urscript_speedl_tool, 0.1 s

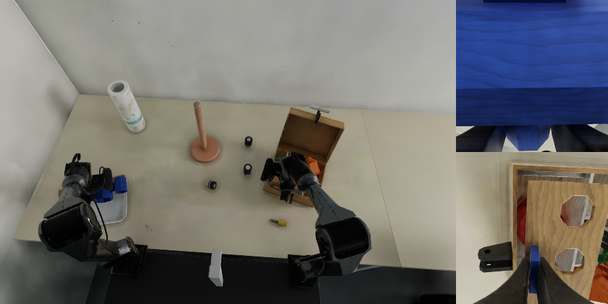R 227 900 368, 15 98 14, 34 -19 92, 7. L -507 916 329, -34 94 3, 26 12 -96, 36. Camera 1021, 1 88 48, 100 -1 0

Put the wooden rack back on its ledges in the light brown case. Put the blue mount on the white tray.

speedl(in_tool([0.000, 0.000, 0.000, 0.00, 0.00, 0.00]), a=5) # right
rq_move(255) # right
speedl(in_tool([-0.072, 0.055, 0.107, -0.16, -0.15, 0.27]), a=5) # left
rq_move(255) # left
